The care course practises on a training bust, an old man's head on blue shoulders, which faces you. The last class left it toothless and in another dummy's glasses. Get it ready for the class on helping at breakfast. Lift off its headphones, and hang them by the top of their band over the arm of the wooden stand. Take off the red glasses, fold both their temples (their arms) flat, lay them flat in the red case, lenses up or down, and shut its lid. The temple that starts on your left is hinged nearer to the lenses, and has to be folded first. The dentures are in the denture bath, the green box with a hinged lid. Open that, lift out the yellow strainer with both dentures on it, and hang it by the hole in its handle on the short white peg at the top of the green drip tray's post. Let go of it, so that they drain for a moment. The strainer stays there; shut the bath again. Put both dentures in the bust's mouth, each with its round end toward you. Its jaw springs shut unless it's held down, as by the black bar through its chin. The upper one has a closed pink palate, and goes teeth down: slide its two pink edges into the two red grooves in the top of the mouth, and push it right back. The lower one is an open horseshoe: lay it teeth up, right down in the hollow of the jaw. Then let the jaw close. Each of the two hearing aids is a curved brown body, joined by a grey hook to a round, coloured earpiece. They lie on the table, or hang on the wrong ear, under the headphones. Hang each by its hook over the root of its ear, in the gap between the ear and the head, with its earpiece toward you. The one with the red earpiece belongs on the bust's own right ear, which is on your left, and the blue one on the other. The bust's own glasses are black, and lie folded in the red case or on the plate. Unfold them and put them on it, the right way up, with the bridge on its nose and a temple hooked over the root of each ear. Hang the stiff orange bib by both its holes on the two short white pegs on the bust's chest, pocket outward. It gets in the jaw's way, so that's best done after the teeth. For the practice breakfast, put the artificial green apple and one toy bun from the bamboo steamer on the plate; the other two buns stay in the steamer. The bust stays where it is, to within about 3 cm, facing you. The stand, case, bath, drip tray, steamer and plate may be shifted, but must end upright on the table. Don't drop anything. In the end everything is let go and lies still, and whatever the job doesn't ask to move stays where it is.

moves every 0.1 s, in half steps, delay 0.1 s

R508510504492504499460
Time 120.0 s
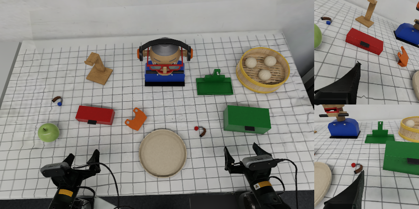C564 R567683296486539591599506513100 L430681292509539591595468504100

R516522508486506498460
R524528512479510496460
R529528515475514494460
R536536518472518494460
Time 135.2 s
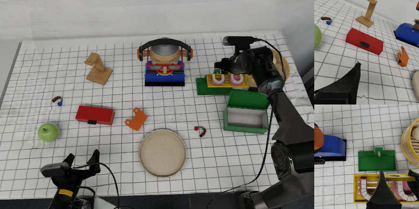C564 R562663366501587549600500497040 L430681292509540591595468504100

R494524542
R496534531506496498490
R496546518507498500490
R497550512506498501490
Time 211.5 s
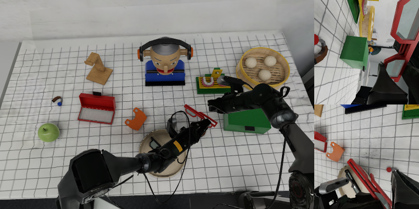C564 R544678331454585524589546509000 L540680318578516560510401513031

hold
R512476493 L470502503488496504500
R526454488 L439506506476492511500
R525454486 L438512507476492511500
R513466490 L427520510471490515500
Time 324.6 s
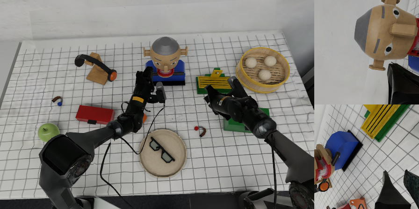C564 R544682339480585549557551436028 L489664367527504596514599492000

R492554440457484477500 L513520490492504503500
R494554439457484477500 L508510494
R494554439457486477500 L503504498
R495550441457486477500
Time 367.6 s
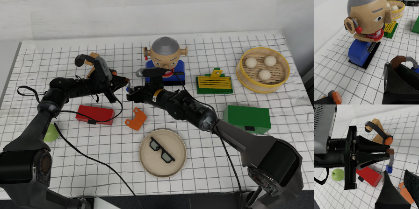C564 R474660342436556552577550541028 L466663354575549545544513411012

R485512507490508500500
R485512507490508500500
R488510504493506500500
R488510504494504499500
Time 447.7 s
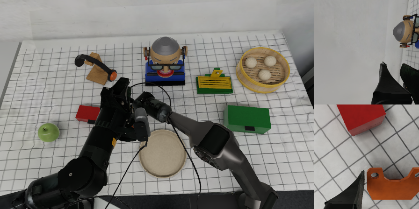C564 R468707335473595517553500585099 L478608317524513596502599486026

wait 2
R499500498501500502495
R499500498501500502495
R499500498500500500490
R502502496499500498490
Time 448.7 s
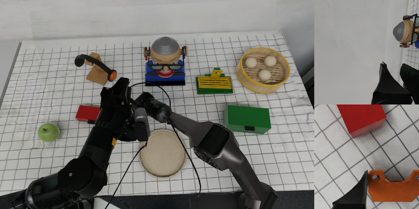C564 R467707336472594518553500585088 L478608317524513596502599486026

R503502498499500498495
R503502498499500498505
R503502498
R503502498
R503502498
R503502498
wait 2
L517502512505514496540
L535502526511530494540
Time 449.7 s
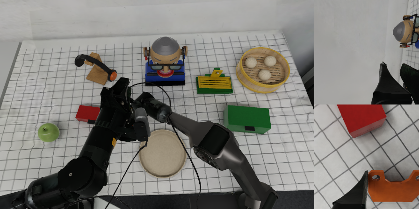C564 R468707336472594518553500585088 L478608317524513596502599486034

L548508526512542493540
L555510519511548494533
L550518507506550495520
L545524496505552496506
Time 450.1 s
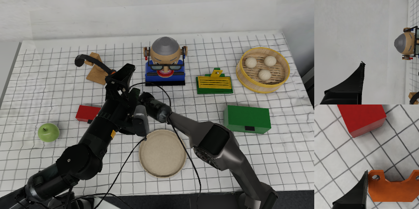C564 R468707336472594518553500585088 L483611322543508590503599490091

L538532484501552494500
L532538473498552494500
L524540462492552493500
L517540454490550493500
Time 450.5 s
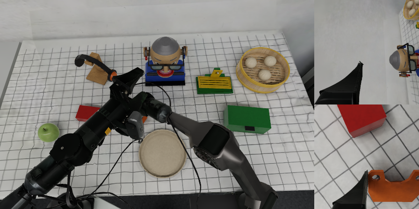C564 R468707336472594518553500585088 L488617321565507576502599489094

L511542441485550494500
L504542434485550494500
R500476500 L497540427483548491500
R502450499 L493536422481546489500
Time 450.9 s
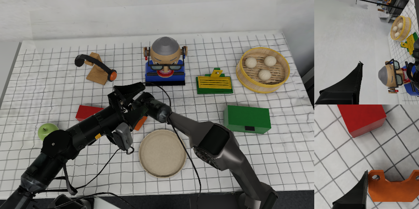C564 R468707336472594518553500585088 L488624315580510559501598483094

R504424495507496502500 L488530416480546487500
R498398497515492509500 L485524411479544486500
R498392491526484518500 L490512435484532489500
R507406482532478518500 L498502461492518493500
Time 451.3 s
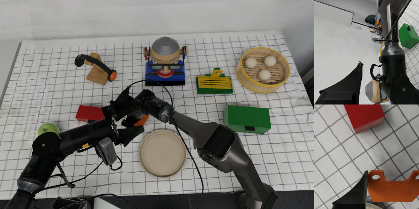C564 R470698333473595518551498586088 L485631301593510535501596470094

R510416480537474519500 L501496484496508495500
R506418485541472521500 L502496493
R506412498544474524500 L501496494
R506408508547478525500 L501496494
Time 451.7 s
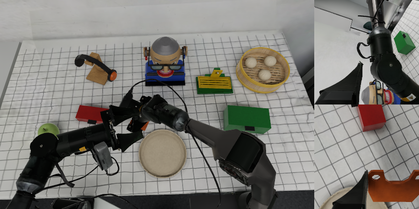C564 R474687328464589528539486591088 L485631299595510530500595469094

R507404522547484525500 L500496497
R509402531548486523500
R512398541548490523500
R515396549550492522500
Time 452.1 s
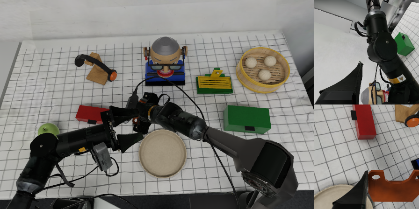C564 R478676329453578543531469590088 L485631298595509529500595468094

R508418544537496519500
R509414541537496519500
R512408539540496522500
R509418531533496520500
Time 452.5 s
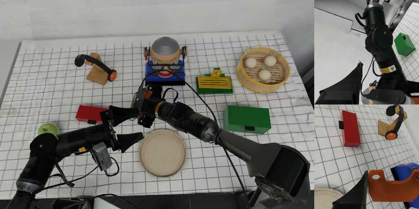C564 R481666335447565555530454584088 L485630298595509529501595468094

R509408528536494520500
R511400524540492522500
R507416520533494520500
R509410511536490520500
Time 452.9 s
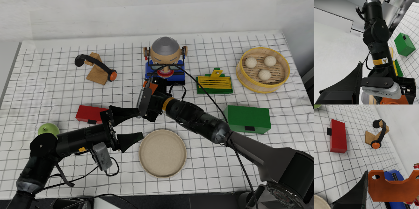C564 R484656338441551563530442576088 L485630298595509529501595468094

R510402503537488522500
R514390492543482523500
R515386483547478522500
R512390470547474519500
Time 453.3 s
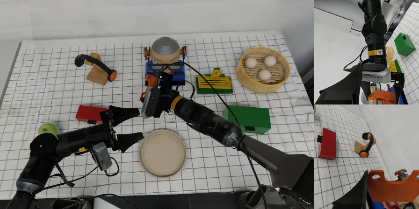C564 R486645338434535567530431566088 L485630298595509529501595468094

R511396459545472519500
R509408443541468517500
R509416433539466515500
R510428421535464513500
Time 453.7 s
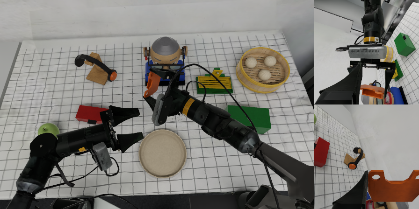C564 R489633332423516562525419553088 L485630298595509529501595468094

R509436413533462510500
R504452436522472509500
R506462432519470505500
R510470424520468503500
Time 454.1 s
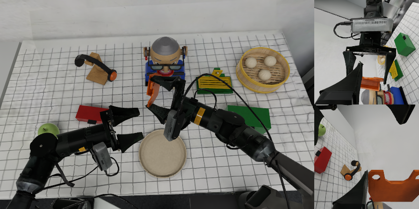C564 R491627321413507549518412543088 L485630298595509529501595468094

R509472433516472505500
R508480426515470503500
R511486426514470502500
R511488426513470500500
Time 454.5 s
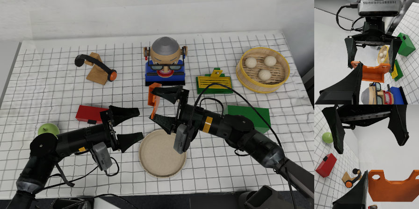C564 R493626310407505536510408538088 L485631298595509529501595468094

R512490433510474500500
R510492444507478500500
R509492456503482500500
R506492462503486500500
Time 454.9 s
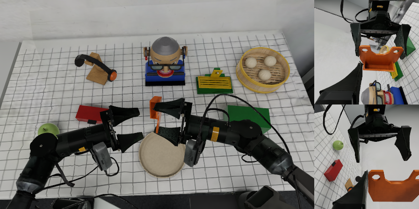C564 R494628300403506524502406533088 L485631298595509529501595468094

R506490468502488503500
R506488472502490503500
R506488475501490504500
R505486476501490504500
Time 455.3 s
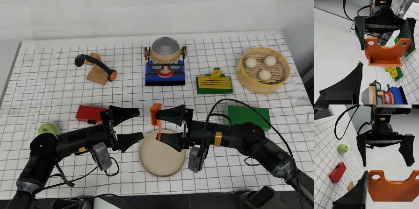C564 R495629296402508520499405532088 L485631298595509529501595468094

R505486476501490504500
R504486479501492504500
R503484485501494504500
R501484492499496506500
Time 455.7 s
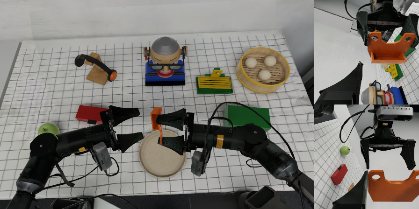C564 R496630293402509516496405531088 L485631298595509529501595468094

R501482494499496506500
R501482494499496506500
R501482494499496506500
R499484496
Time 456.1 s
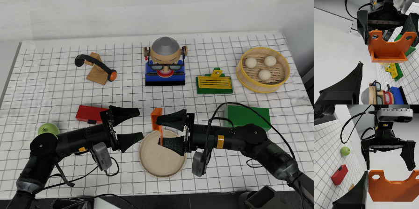C564 R496630293402509515496405531088 L485631298595509529501595468094

R500486497
R500486500
R500490500
R500492500
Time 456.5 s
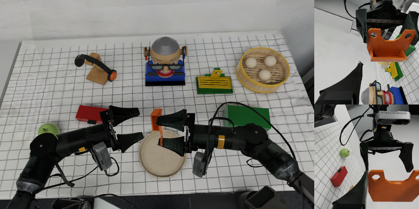C564 R496629292401508514497405531088 L485631298595509529501595468094

hold
hold
hold
hold
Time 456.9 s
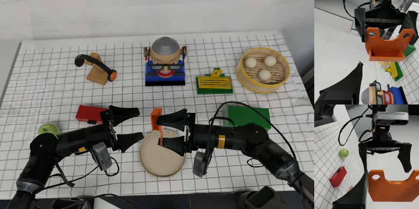C564 R496628292401507514497405531088 L485631298595509529501595468094

hold
L519500505
L533502510502498499500
L538502514
L523500517504494499500
L519498515503496500500
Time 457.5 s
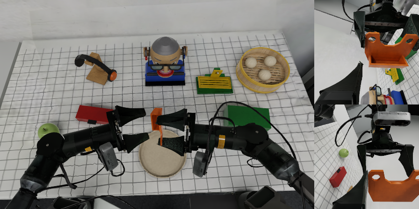C564 R496628292401507514498405531088 L489631298595508529502594467094

L520496513
L522494509
L517494509506498501500
L515494509506496501500
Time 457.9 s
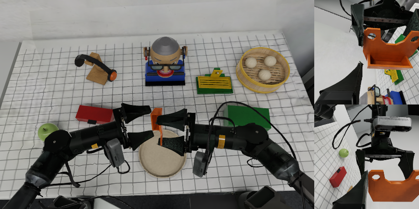C564 R496628292401507514498405531088 L492632300595508529502594466094

L515494509506496501500
L517494509506498501500
L516492508
L510492507
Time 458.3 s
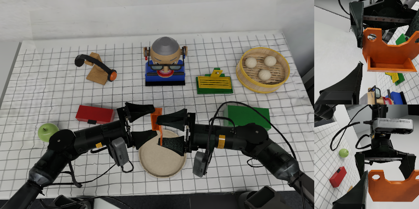C564 R496628292401507514498405531088 L494632301595508530502594466094

L506492505
L502492503
L502492503
L502492503
L502492503
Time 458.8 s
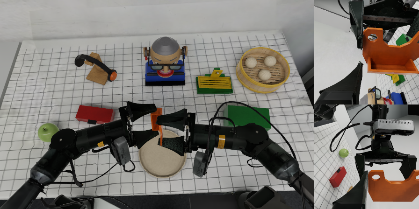C564 R496628292401507514498405531088 L495632301595508530502594466094

L501494502
hold
hold
hold
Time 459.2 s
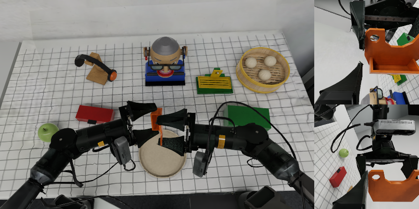C564 R496628292401507514498405531088 L496632302595508531502595468094

hold
L500500500500500500495
L500500500500500500495
L500500500500500500490
L500500500500500500490
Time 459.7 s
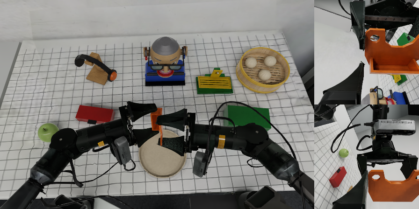C564 R496628292401507514498405531088 L496632302595508531502595468089

L500500500500500500490
L500500500500500500490
L500500500500500500490
L500500500500500500490
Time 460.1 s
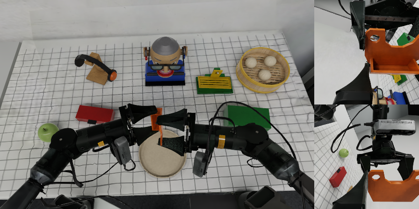C564 R496628292401507514498405531088 L496632302595508531502595468072

L500500500500500500490
L500500500500500500495
L500500500500500500495
L500500500500500500495
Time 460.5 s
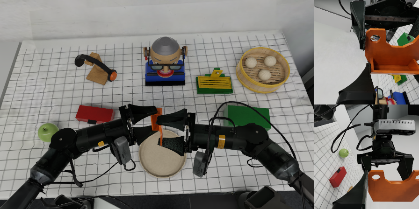C564 R496628292401507514498405531088 L496632302595508531502595468070

L500500500500500500505
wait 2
R500500500500500500514
R500500500500500500513
R500500500500500500508
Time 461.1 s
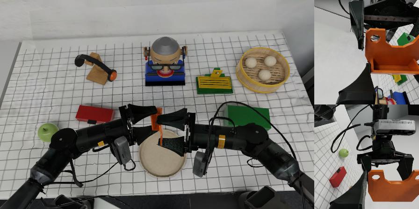C564 R496628292401507514498405531095 L496632302595508531502595468070

hold
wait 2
R516500498
R532500496
R538502494
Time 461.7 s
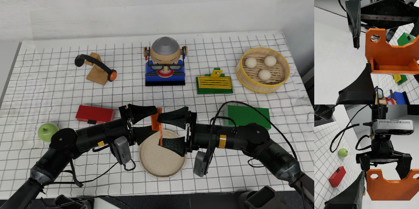C564 R497627293401506515499405531099 L496631302595508531502595468070

R535510490
R528510491
R523514490
R520516493496498495500
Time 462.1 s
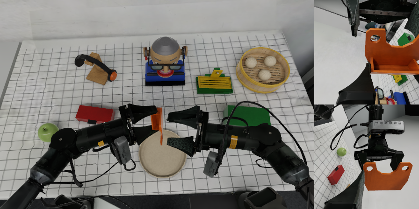C564 R503625292401504515500405530099 L496631302595508531503595468070

R520518493496498495500
R520518493
R518518494
R511516494
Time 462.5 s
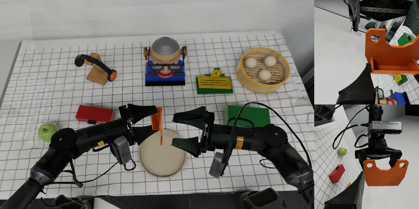C564 R506625292401505515500405530099 L496631302595508531503595468070

R506516495
R503516498
R503516498
R502516496
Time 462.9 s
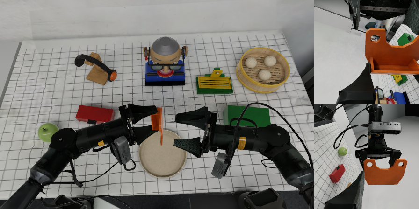C564 R507625291401505515500405530099 L496631302595508531503595468070

R500516497
R500514497
R502510499
R500504500
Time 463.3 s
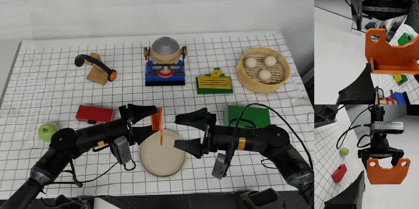C564 R507626291401506514498405531099 L496631302595508531502595468070

hold
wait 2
R505490529501510504495 L501514512494492495500
R508480557500520507495 L503526523488486491500
R511470580502528509490 L503532530485480487500
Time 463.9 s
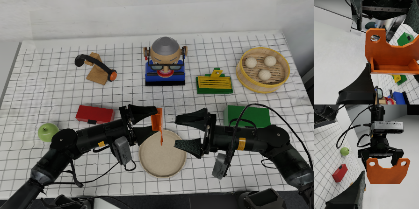C564 R508626291401506515499405531097 L496633302594508532503594467070

R516464593503534510490 L504532535483478485500
R521464600504536512490 L505530536482476483500
R523466599501534512490 L504530538483476485500
R527468598501534512491 L504530538482476486500
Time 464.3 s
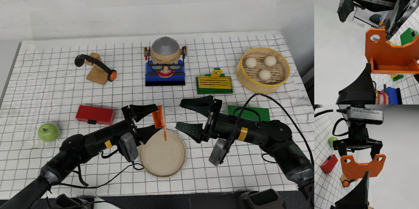C564 R510621303405500530509405529082 L497639307590505542514591460070

R531470600501536512495 L502530536482478486500
R534474597500534510500 L501528534483478485500
R537472595500534510500 L501528534483478485500
R542474594499536508500 L502530536484478482500
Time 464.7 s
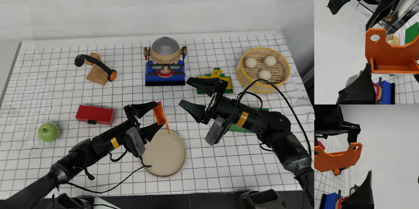C564 R514618318411496546519406528076 L497645313585504553525585454070

R542476591499534508500 L504528535485478484500
R548480589499536508500 L503528533484478482500
R552482591499536508500 L503524533485478481500
R553484585498534507500 L503520533485478481500
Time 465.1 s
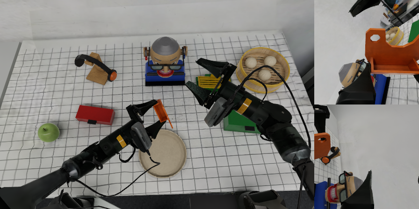C564 R521616331421493561528407526076 L498653318578506563536578449070

R557486585496534508500 L503520533488478481500
R559488583496534508500 L503522533488476481500
R559490581495534506500 L503520533488478481500
R564494577493534508500 L504520535488476481500
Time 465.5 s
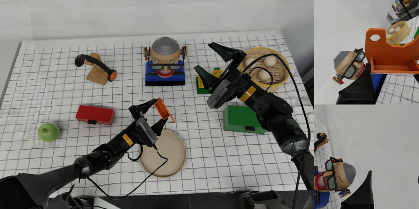C564 R529614343433492574536409523076 L499659323570507571548570446070

R568496576493534508500 L504518538488476481500
R566498573493532508500 L505512536490478480500
R569502570492534506500 L504510538490476480500
R572504568490534507500 L505512536489476479500
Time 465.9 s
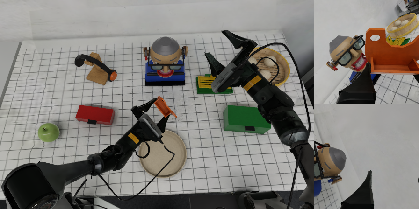C564 R538614354447493585543412520076 L499666328561511579559561447070

R572504564492532506500 L505512536490476480500
R575508561490532507500 L504514538489476479500
R576512560489532506500 L505516539489476479500
R574514557489530506500 L505514536489476479500
